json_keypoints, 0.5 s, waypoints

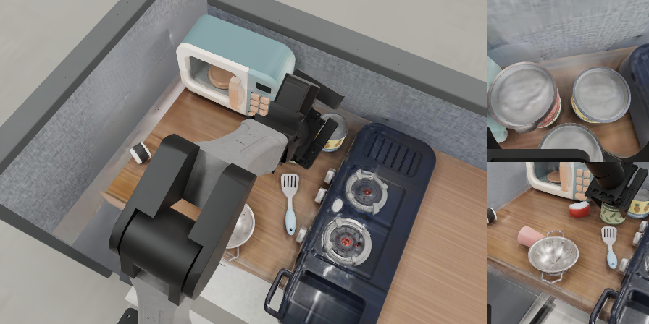R 445 -20 26, 63 -12 -76, -18 -98 1, 58. Camera 64 -106 757, 37 20 -91, 48 -88 0
{"arm": {"points": [369.1, -5.6, 117.6, 452.1, 18.7, 25.8, 438.4, -58.3, 26.2]}}

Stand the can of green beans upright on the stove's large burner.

{"arm": {"points": [370.2, -6.2, 141.8, 450.2, -1.7, 50.5, 443.8, -38.4, 50.7]}}
